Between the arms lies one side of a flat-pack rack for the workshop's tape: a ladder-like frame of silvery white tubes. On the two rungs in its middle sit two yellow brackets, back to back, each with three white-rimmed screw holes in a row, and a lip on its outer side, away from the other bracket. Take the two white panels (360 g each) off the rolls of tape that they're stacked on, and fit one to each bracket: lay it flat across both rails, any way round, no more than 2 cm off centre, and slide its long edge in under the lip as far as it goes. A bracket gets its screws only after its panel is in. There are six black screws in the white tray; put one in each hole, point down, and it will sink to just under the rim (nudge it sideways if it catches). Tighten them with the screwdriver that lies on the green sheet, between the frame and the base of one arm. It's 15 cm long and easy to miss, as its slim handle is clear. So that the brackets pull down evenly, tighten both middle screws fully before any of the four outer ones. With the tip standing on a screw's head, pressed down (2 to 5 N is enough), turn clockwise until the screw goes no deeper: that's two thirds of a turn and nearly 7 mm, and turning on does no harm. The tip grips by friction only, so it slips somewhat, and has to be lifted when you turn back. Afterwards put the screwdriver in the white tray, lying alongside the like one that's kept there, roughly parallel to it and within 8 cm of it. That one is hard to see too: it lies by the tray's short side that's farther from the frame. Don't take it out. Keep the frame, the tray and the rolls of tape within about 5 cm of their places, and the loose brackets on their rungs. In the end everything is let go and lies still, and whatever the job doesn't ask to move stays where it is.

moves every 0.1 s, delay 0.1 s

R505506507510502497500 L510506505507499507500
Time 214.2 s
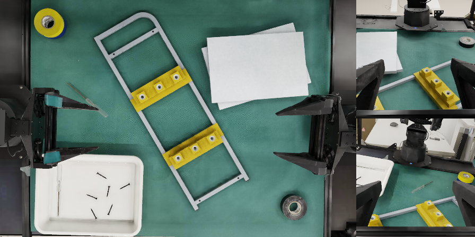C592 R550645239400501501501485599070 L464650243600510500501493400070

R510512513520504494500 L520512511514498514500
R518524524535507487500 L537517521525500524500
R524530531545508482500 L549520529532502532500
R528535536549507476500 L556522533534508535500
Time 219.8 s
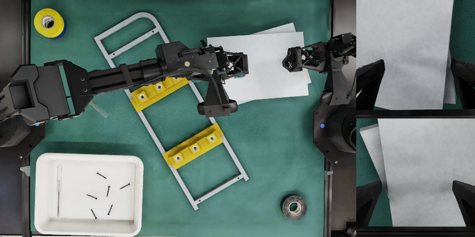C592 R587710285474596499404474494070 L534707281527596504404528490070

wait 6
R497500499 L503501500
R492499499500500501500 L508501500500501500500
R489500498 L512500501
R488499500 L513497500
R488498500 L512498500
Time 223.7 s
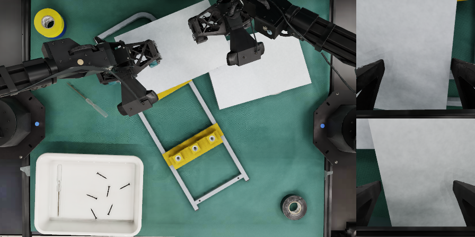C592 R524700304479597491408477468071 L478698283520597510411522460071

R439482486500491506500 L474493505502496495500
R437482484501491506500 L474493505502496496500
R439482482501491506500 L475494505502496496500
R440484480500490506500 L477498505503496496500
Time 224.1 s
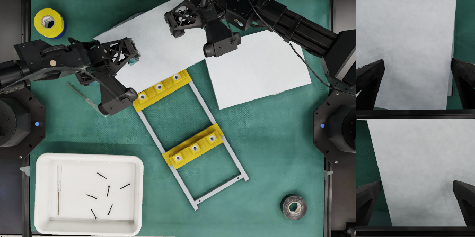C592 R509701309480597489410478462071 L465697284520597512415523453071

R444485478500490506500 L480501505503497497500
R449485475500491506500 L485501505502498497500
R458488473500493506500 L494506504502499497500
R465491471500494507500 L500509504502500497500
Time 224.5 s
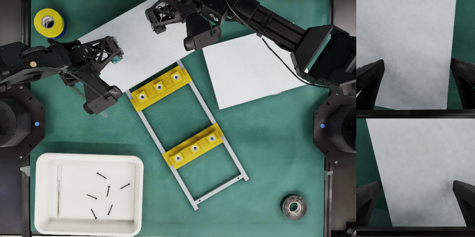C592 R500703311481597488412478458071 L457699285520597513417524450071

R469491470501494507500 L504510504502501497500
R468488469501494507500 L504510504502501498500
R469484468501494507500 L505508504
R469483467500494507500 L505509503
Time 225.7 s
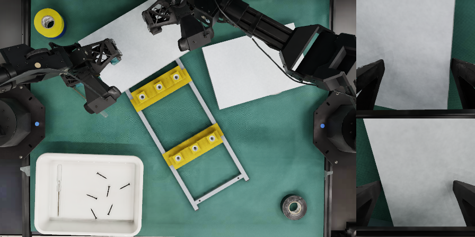C592 R498711313481598489412479458071 L456705285521597514418525449071

R472477465499494507500 L506500503
R471476464500493507500 L507500503
R471476464500494507500 L507500502501502498500
R471477464500493507500 L507500502
R471476464500493507500 L507500503
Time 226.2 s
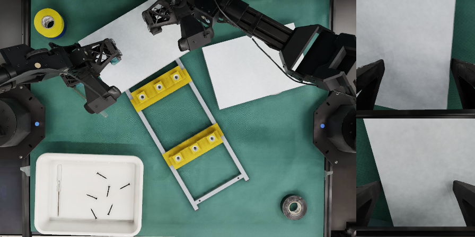C592 R499711313482598489412479458071 L456706285521597513418525449071

R471477464499494507500 L506500503502502498500
R471476465500494507500 L506500504502502498500
R470479462500494507500 L505507502502502498500
R468481459500495507500 L503514500502502499500
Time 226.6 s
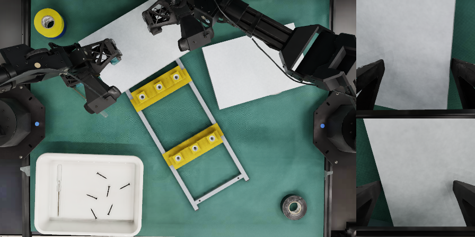C592 R499712313482598489412479458071 L456706285521597514418525449071

R468486452500495507500 L502521494502504499500
R470488447499495507500 L503522492502504499500
R471486449499495507500 L506516493501504498500
R475478451499495507500 L509509491501503498500
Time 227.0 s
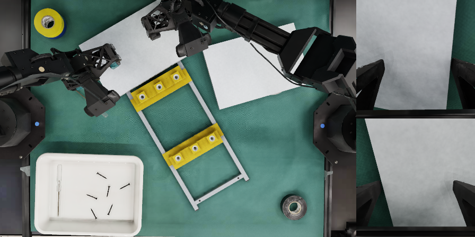C592 R498715310481598490411479460071 L454712283521597514417525450071

R478475448499495507500 L511505489501503498500
R479477446499494507500 L512504487501503499500
R479476449499494507500 L511504488501503499500
R477476451499494507500 L511503491501503499500
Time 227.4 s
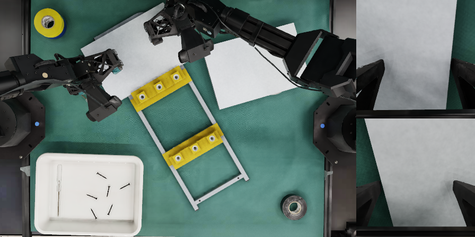C592 R499715306481598490411478460071 L456713280522597514417526450071

R477475454500494507500 L511502493501503499500
R478475454499495507500 L511502494501503499500
R479475455499495507500 L511501494501503499500
R478476457500495507500 L511501494501503498500
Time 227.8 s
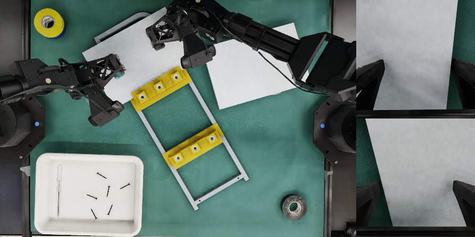C592 R500715303480598490411478460071 L457713277521597513417525451071

R477476459499495506500 L511500497502503498500
R476477461499495506500 L510500499502502498500
R475476462499494506500 L509500500501502498500
R475476462499494506500 L510499501501502498500
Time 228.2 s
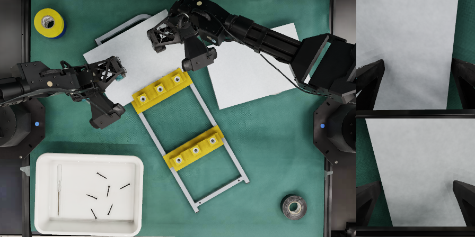C592 R501715302480598490411478461071 L457714276521597514417525451071

R475476462499494506500 L509500500501503498500
R474475464500494507500 L509500501501502498500
R474475463499495507500 L508500501501502498500
R475476463499494506500 L509500501501503498500
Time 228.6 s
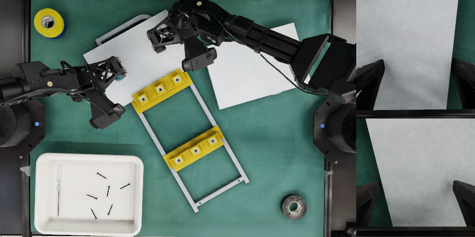C592 R501715302481598490411478460071 L457714276521597514417525451071

R475476463499494506500 L508500501
R475476463499495507500 L509500500501502498500
R475476463500495507500 L509500501502502498500
R474475464500495507500 L509500501502502498500
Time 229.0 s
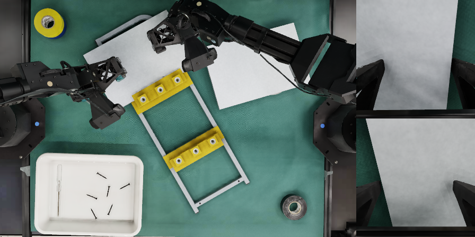C592 R501715302481598489411478460071 L458714276521597513417525451071

R474475464499495507500 L508500501502502498500
R474476464500494507500 L508500502501502498500
R474475463500494507500 L509500501501503498500
R482476468499494507500 L504500498501503498500
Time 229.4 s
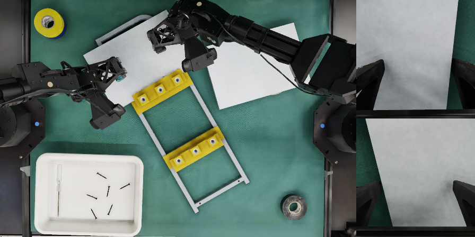C592 R501715302481598490411478461071 L458714276521597514416525451071

R489477473499494506500 L497500495
R499471479499495506500 L489496491502502498500
R510465490500496506500 L481493487
R511443497500500505500 L483477488
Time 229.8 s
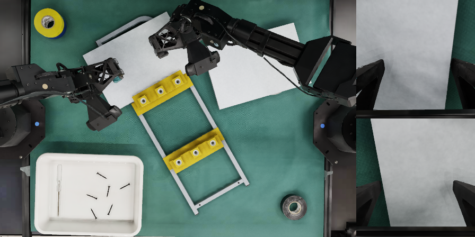C592 R503714296480597486413476456070 L455711275525596515417529452071

R510425505501504504500 L488464491500502502500
R522431506497520500500 L499461493499503503500
R533445507494534497500 L512462496499504503500
R547464506490547494500 L530474497499506505500
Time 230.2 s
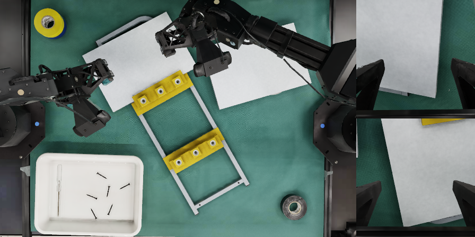C592 R509699295480597485408476470070 L453700273523596515417528452071

R554476504489554492500 L544483499499507505500
R557482503488558492500 L553494499499508506500
R556485502489559492500 L558498500499508505500
R556486502489560492500 L561499500499507504500
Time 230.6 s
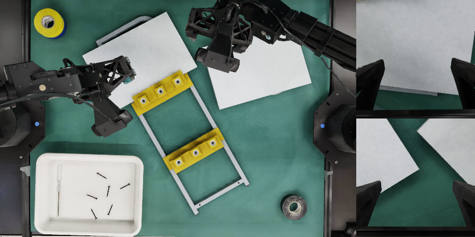C592 R528695295483597483408491538070 L468693273520597512413524457071

R555487501490559492500 L561499500500507503500
R554489501490559492500 L561499499500507502500
R553490501490560493500 L561499499501507501500
R552491501490560493500 L561498499501506499500
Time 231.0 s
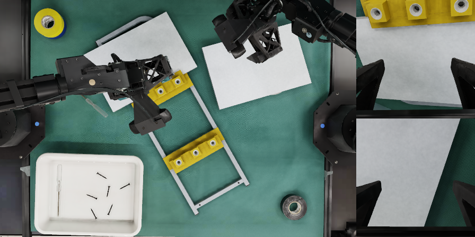C592 R548694293483597481460511591070 L489692274518598511410521462071

R551491501491561494500 L562498499501506499500
R550492501491560495500 L562498499501506498500
R550494502491560495500 L562497499501506497500
R549495502491561496500 L561498498501506495500
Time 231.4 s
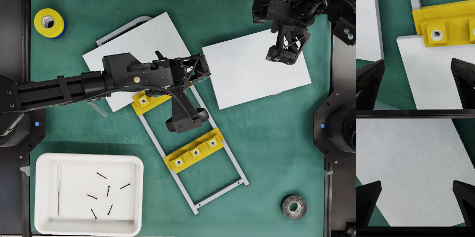C592 R565693292479596482535525590070 L510691275521597511409523467071

R548495502491561497500 L559499498501505495500
R539506502494551499500 L545511497501504495500
R530518501495540500500 L531523496501504497500
R515526501498523500500 L517526496501503498500
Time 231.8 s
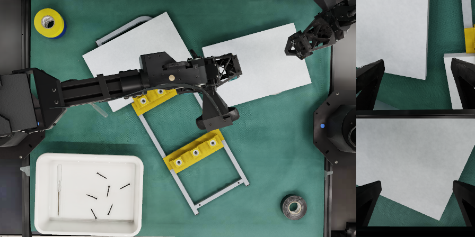C592 R582696292472595488587530538070 L528696276526596510409528470071

R505528502500510501500 L509525495501503499500
R500519502501503501500 L506514495
R499508502 L502508495
R500501502 L500504493
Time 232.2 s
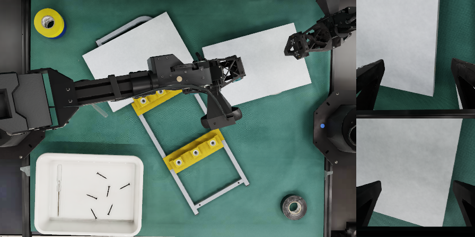C592 R583703292471595490590531531070 L531701277528595511409530471071

L500504493
R500499502 L500503495
R500499502 L500503494
L500502495
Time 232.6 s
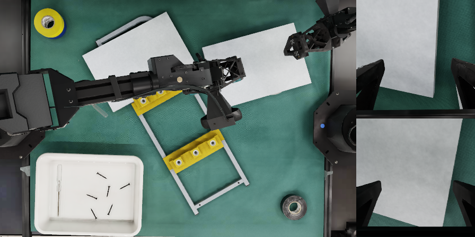C592 R583704292471595490590531530070 L531701276528595511409530472071

L500501497
hold
hold
hold
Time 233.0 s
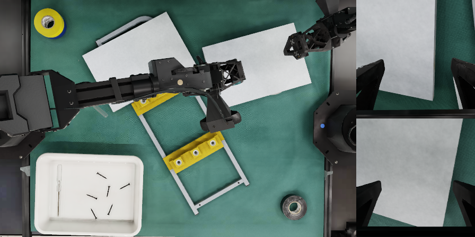C592 R583704292470595490590531531070 L531701275528595511408530473071

hold
R501505499500502498500 L505506504499499500500
R501510497500503497500 L509510505498498501500
R502513496500502497500 L513510506
R500512495500501498500 L513504508
R500511495499501498500 L510503507
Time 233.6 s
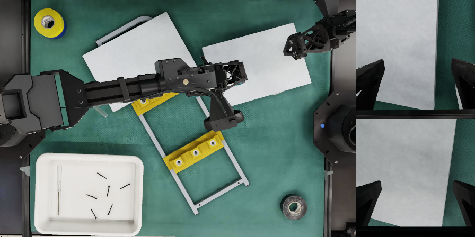C592 R583706292472596492592529528070 L533706275526596509408527473071

R500510496499501498500 L506503507
R500510495499501497500 L505502505
R500510495499501497500 L506502505
R500510495 L505503505
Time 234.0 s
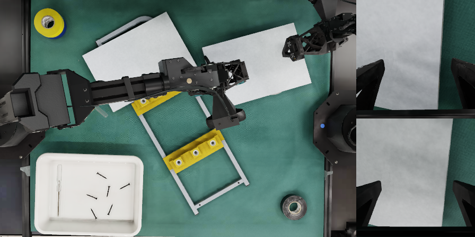C592 R584709292474596493593527526070 L534709276525596509408527472070

R500510496499501498500 L505503505
R500507496 L505498505
R499504497 L504496505
R499502497 L504495504
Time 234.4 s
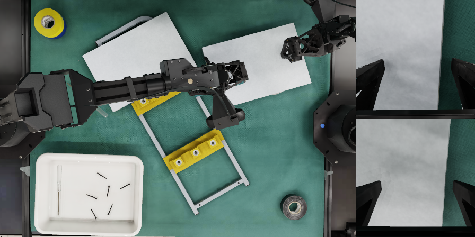C592 R584711291475597493593526524070 L534712276525596509408527472070

R499503497 L504495504
R499502497 L504495504
R500503497 L504494505
R499502498 L503495504
L502496503
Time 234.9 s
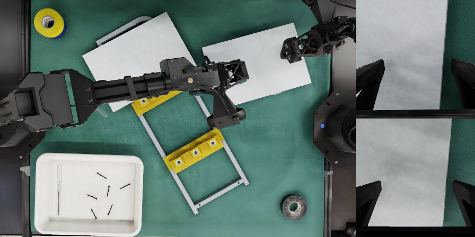C592 R584712291476597492594526524070 L535711276526596509408528472070

L501498501
L501498500
hold
hold
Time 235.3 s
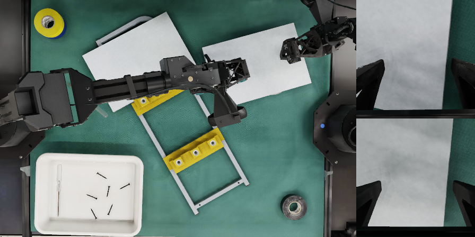C592 R583712291476597492594525525070 L535710277527596509408528471070

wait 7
R497500499500499500500 L503499501
R494500497 L508500502
R490500497 L510500503
R489500497 L510501504
R488499497 L510501503
